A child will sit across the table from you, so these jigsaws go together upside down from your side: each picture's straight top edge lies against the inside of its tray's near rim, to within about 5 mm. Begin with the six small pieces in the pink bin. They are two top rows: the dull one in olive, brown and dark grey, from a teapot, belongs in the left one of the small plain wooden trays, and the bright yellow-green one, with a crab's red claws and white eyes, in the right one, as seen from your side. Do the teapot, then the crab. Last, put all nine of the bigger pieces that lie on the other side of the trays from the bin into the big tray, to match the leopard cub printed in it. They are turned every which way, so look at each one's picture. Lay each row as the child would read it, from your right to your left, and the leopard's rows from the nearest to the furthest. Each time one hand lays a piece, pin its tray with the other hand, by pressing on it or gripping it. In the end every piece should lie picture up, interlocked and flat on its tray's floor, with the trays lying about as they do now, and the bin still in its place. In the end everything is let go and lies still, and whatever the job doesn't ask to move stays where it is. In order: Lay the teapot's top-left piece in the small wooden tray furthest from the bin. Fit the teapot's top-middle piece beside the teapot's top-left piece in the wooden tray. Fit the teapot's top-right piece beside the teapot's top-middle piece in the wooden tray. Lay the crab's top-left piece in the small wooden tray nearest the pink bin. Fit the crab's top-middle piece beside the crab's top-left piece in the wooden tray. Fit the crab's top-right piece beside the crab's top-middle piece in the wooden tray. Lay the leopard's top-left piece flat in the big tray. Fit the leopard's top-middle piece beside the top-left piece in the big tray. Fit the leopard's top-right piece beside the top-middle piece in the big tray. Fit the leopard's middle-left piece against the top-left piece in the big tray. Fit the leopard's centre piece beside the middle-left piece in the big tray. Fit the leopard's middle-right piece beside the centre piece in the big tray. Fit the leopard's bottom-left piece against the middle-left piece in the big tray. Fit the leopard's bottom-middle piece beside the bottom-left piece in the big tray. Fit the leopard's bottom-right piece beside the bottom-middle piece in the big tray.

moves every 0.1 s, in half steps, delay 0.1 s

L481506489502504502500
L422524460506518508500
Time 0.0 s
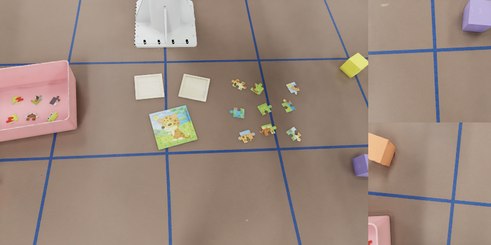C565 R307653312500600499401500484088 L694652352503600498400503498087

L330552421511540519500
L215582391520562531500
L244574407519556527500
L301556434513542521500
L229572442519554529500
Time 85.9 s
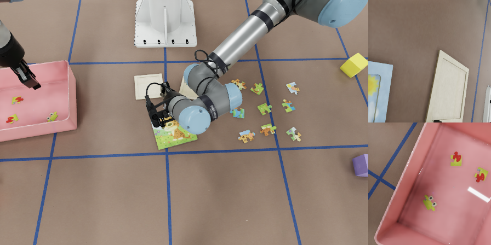C565 R393658353500600500441499581040 L487698370467567566470426560000

L500506500
L500508500
L500508500
L500508500
L500508500
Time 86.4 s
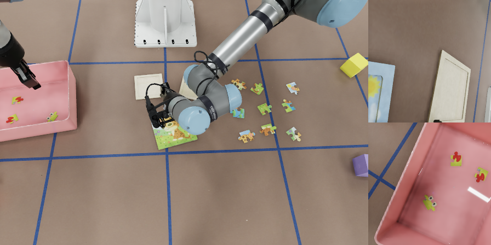C565 R393658353500600500441499581040 L487699370467567566470426560000

L500508500
L500508500
L500508500
L502506500500502500500
L502504500
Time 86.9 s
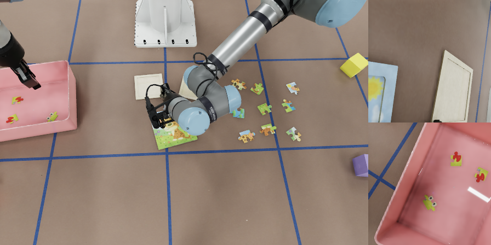C565 R393658353500600500441499581040 L487700370467567566470426560000

L502504500
L502504500
L502504500
L504504500
L504504500
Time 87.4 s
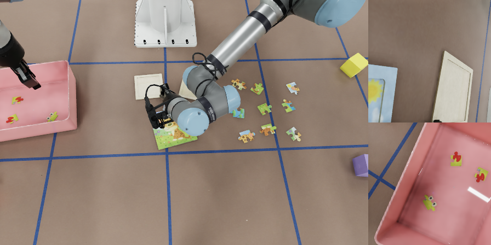C565 R393658353500600500441499581040 L487700370467567567471426560000

L504504500
L504504500
L504504500
L504504500
L504504500
L504504500
L504504500
L502502500
hold
L500502500
hold
hold
hold
hold
hold
hold
hold
hold
hold
hold
hold
hold
hold
hold
hold
hold
L500502500
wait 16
L500502500
hold
hold
hold
hold
hold
hold
hold
hold
hold
hold
hold
hold
hold
hold
hold
R492512496
R473544481
R442588465
R402638451
R365676445
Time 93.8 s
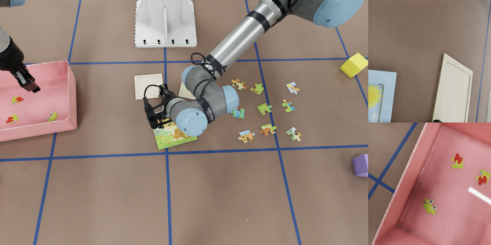C565 R391662351500600500441500581040 L486700370467567567471426560000

R332696451
R360656465
R349648478
R356630489
R376606496
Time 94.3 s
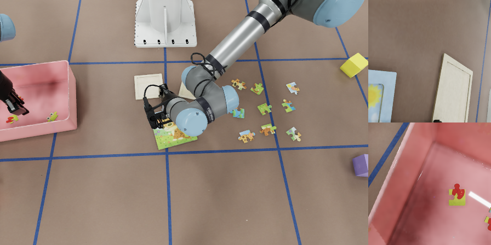C565 R372685344500600500441500581040 L486700370467567567471426560000

R408574499
R442546503
R468524502
R484512501
R490506501
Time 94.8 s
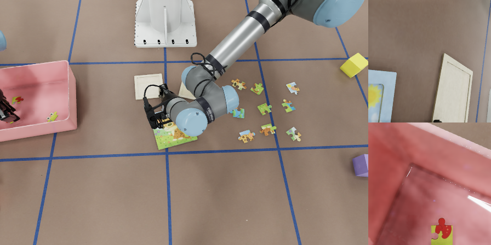C565 R358698344500600500441500581040 L486700370467567567471426560000

R494504502
R496502502
hold
hold
hold
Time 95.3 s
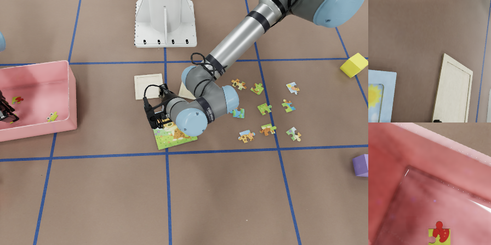C565 R357698344500600500441499581040 L486700370467567567471426560000

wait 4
R498506496
R492516492
R489522487
R489520489
R490514491
R494508496
R496504498
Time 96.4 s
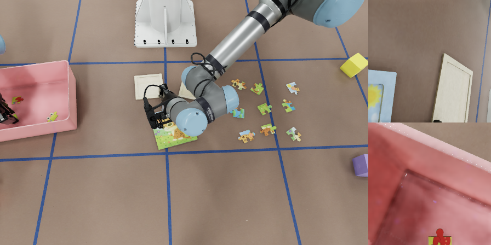C565 R355701343500600500441499581040 L486700370467567567471426560000

hold
hold
hold
hold
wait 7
R500500500500500500461
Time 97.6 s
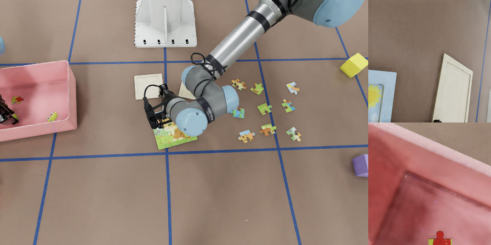C565 R355701343500600500441500581040 L486700370467567567471426560000

R500500500500500500461
R500500500500500500461
hold
R500500500500500500470
R500500500500500500473
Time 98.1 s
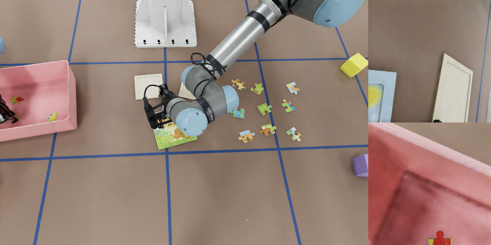C565 R355701343500600500441500581027 L486700370467567567471426560000

R500500500500500500473
R500500500500500500473
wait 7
R502488496
R503454488
R505404478
R508346470500500502490
R505296472
R503258482
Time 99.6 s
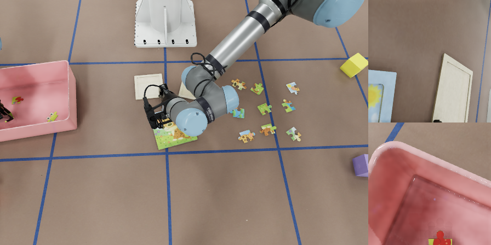C565 R356691340499600500441499581027 L486700370467567567471426560000

R498240500
R498296506
R495308520
R495334526500500498490
R495364526
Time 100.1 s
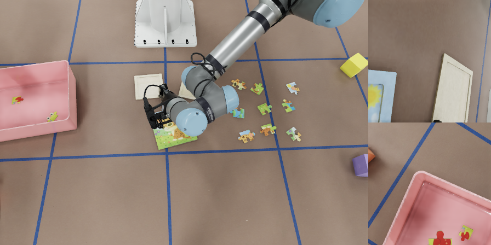C565 R356658339499600500441499581027 L486700370467567567471426560000

R495404520
R497442514
R498468508
R500484504
R500492502
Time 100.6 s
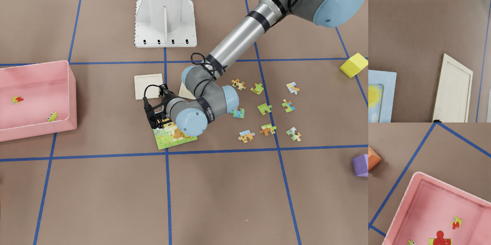C565 R355644342499600501441499581027 L486700370467567567471426560000

hold
hold
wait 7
R512508499500496500490
R544526494502484502490
R598556493502466506490
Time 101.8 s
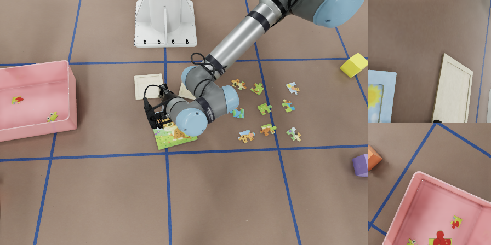C565 R356644342500600500441499581027 L486700370467567567471426560000

R666588496503444510490
R738618512503422512490
R706600515503434510490
R754616543504422508490
R692586540502442504490
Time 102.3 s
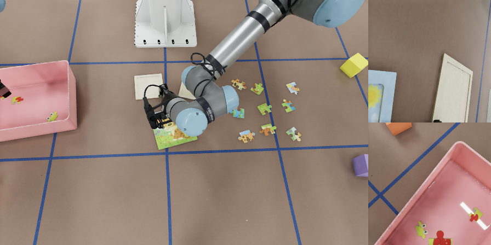C565 R379656342495600501421495561027 L486700370467567567471426560000

R745602575502430502490
R689576564502446500490
R745590605502432498490
R690568586502448498490
R740578628502436496490
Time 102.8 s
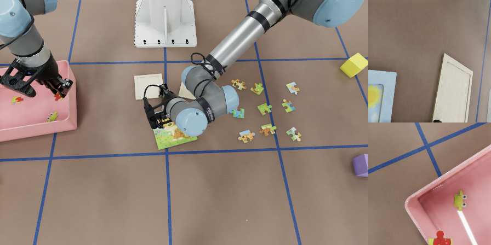C565 R412670352493600500405493532027 L486700370467567567471426560000

R683558603502452496490
R719560643502444492490
R664542613502458494490
R683542640502454492490
R677534645503454490490
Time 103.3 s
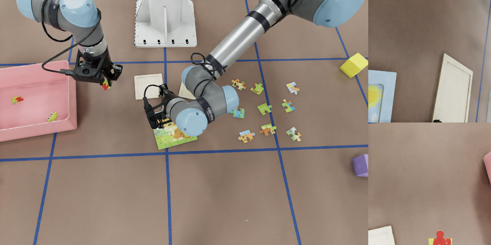C565 R442679369496600500400496505027 L486700370467567567471426560000

R653528632502460492490
R611518598500472494490
R569510564500482496490
R536506534500490498490
R517502517
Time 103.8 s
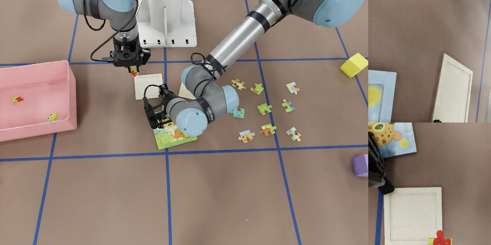C565 R462683386499600500401499487027 L486700370467567567471426560000

R508502508
R504500504
hold
hold
hold
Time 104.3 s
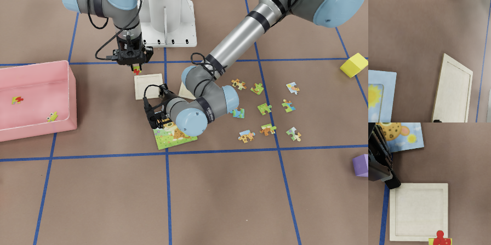C565 R464683388500600500401500485027 L486700370467567567471426560000

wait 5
R504532498
R508590498
R510618501500502500490
R508606502
R506576502
R504544502
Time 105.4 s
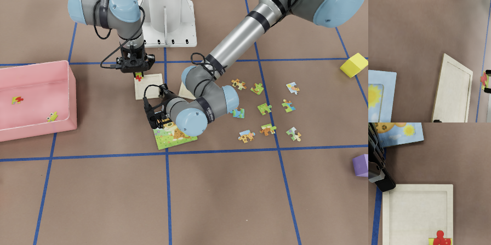C565 R465694387499600500401499486027 L486700370467567567471426560000

R502522502
R502510502
R502504502
hold
hold
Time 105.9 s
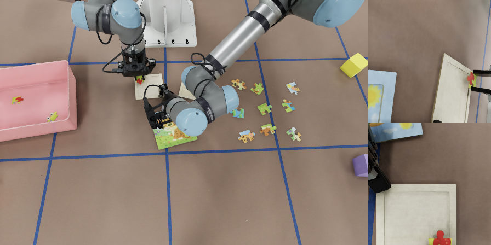C565 R465698387499600500401499486027 L486700370467567567470426560000

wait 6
R502504500
R502514500
R502518500
R500518500
R500514500
R500510500
R500506500
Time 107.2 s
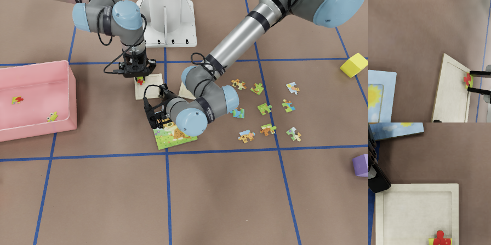C565 R465700388500600500401500486027 L486700370467567567470426560000

R498506500
R498504500
hold
hold
hold
hold
hold
hold
hold
hold
hold
R500500502
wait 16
R502500498
R502500498500502500490
hold
hold
hold
hold
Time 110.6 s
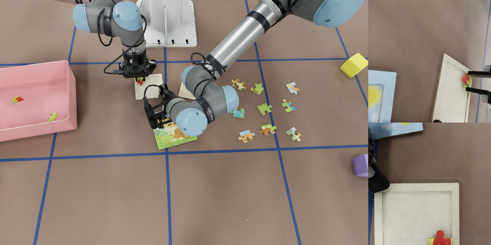C565 R465700388500600500401500487027 L486700370467567567470426560000

hold
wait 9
R500500500500500500514
R500500500500500500513
R500500500500500500513
R500500500500500500513
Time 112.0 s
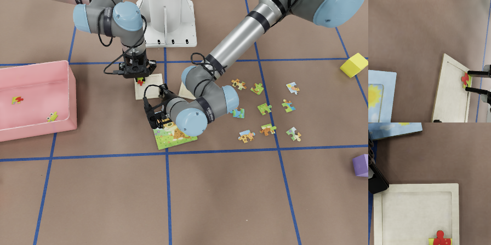C565 R465701388500600500401500487027 L486700370467567567470426560000

R500500500500500500512
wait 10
R502466500
R502404498
R500370500
R500384500
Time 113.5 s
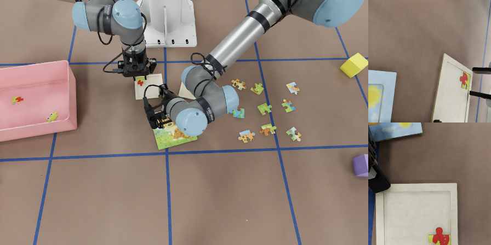C565 R465697388499600500401499487040 L486700370467567567470426560000

R500416500
R500452500
R502474500
R502488500
R502492500
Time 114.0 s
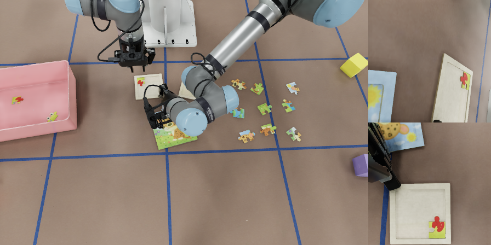C565 R465685388499600500401499487040 L486700370467567567470426560000

R502496500
hold
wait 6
R471494474500506500500
R396468417500522502500
R297426349500544504500
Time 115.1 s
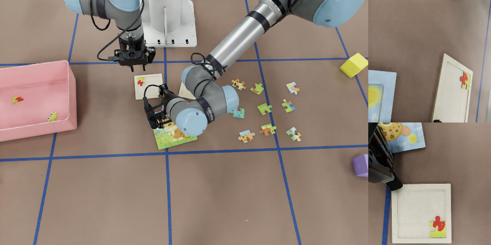C565 R465684387500600500401500488040 L486700370467567567470426560000

R313428362500540504500
R242388339500558504500
R300408384500544502500
R256376383500556500500
R314402418498544498500
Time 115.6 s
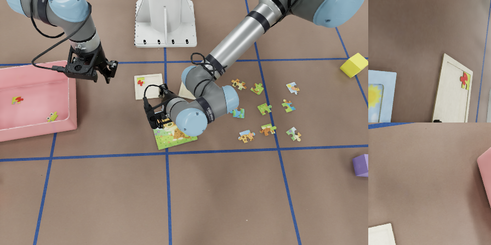C565 R435672365498600501401498510040 L486700370467567567470426560000

R297386428498550496500
R326398447498544496500
R370422465500532496500
R415448482500522498500
R454470492500512498500
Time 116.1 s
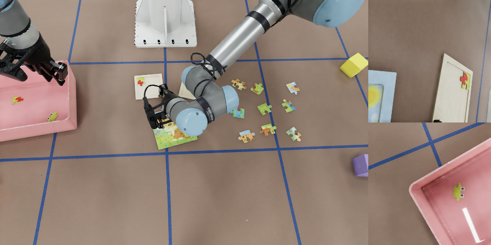C565 R407657355499600500405499532040 L486700370467567567470426560000

R478484497500506500500
R490492499
R494496500
R498498502
hold
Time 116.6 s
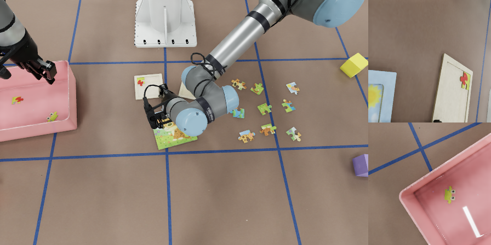C565 R403655354500600500407500536040 L486700370467567567470426560000

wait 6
R500512494
R495544486
R485590473500504500500
R472642463
R454684460500508500500
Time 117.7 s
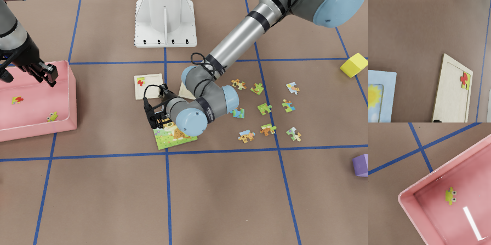C565 R403659353500600500407500536040 L486700370467567567470426560000

R438710463500508500500
R425714470500508500500
R423694482500508500500
R432654491
R450604495
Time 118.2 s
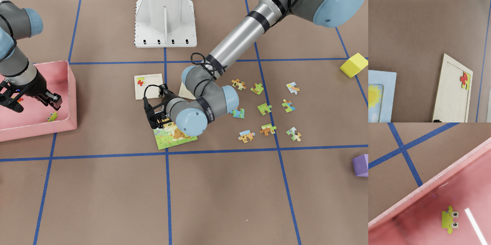C565 R395688347500600500408500539040 L486700370467567567470426560000

R468562498
R482532499
R490516499
R494508500
R496504500
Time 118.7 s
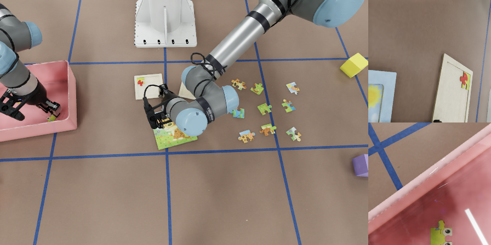C565 R390698347500600500409500541040 L486700370467567567470426560000

hold
hold
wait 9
R498506496
R495516488
R493522486
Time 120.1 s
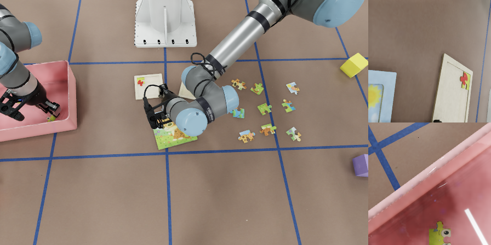C565 R390698347500600500409500541040 L486700370467567567470426560000

R493520486
R495516490
R496510494
R496506498
R498504500
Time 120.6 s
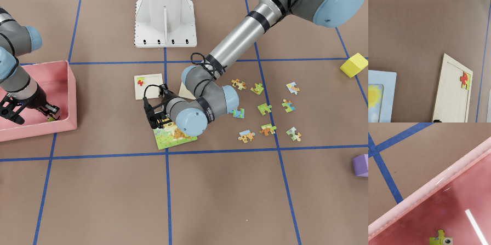C565 R389701345500600500409500541040 L486700370467567567470426560000

hold
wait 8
R500500500500500500461
R500500500500500500461
R500500500500500500461
hold
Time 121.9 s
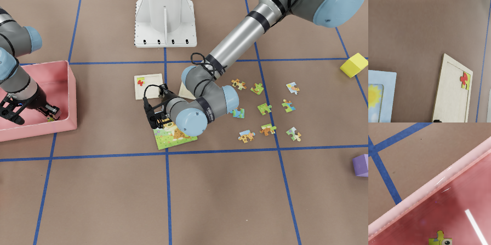C565 R389701345500600500409500541035 L486700370467567567470426560000

R500500500500500500470
R498494500500500500474
R498496500500500500474
R498496500500500500474
R498496500
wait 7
R504492500500496500490
R516466499500488500490
R530428500500474500490
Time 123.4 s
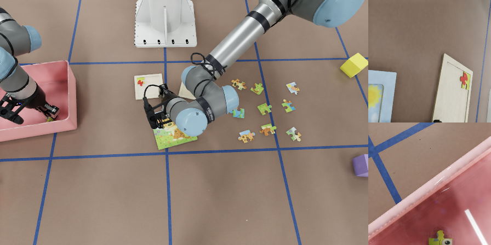C565 R389700345500600500409500540027 L486700370467567567470426560000

R544384502500460500490
R554344507500446500490
R555316515500436500490
R551302525500432500490
R542306532500434500490
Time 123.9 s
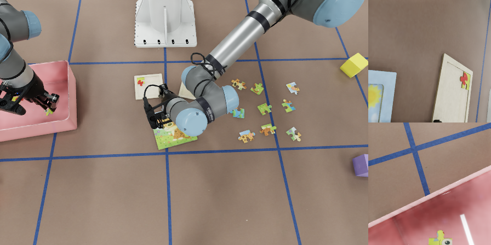C565 R395682346500600500402500520027 L486700370467567567470426560000

R532328536500440500490
R520366531500454500490
R513412523500470500490
R507448514500482500490
R504472506500490500490
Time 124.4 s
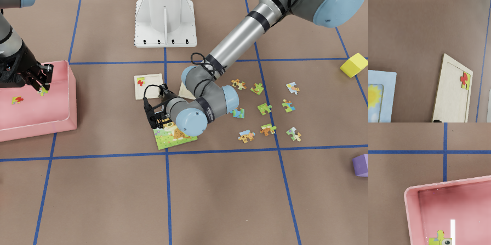C565 R399659350499600500400499492027 L486700370467567567470426560000

R502486502
R502494500
hold
hold
hold
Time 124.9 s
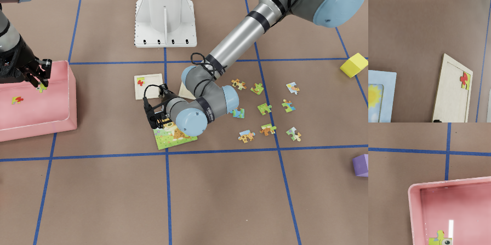C565 R400657351499600500401499489027 L486700370467567567470426560000

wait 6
R504504500500498500490
R516514503500488500490
R538530506500474500490
R564548509502454502490
R589568515502436502490
R617584524502418504490
R640598535502404504490
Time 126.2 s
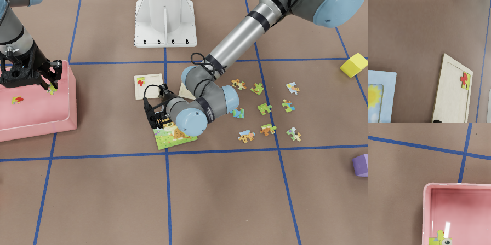C565 R407662352499600500404499473027 L486700370467567567470426560000

R662608550502392502490
R679614565502384502490
R690616582502378500490
R697616598502376500490
R699610610502376498490
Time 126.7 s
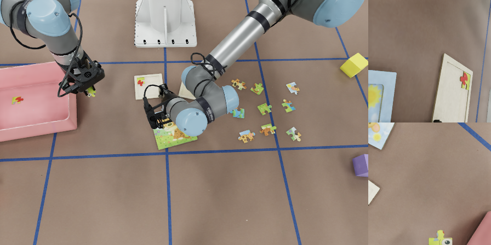C565 R431678359498600500433499426027 L486700370467567567470426560000

R694602620502380498490
R684590626502388498490
R668578625500398496490
R646564616500412496490
R619550600500428496490
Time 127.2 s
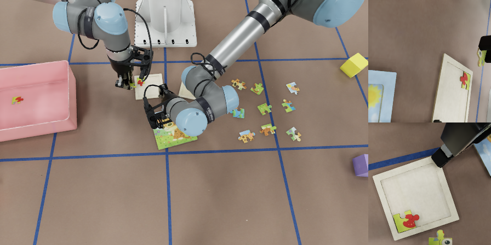C565 R459692376499600500487500401027 L486700370467567567470426560000

R586536577500448498490
R555522551500466498490
R531514530500480500490
R515506515500490500490
R508504506
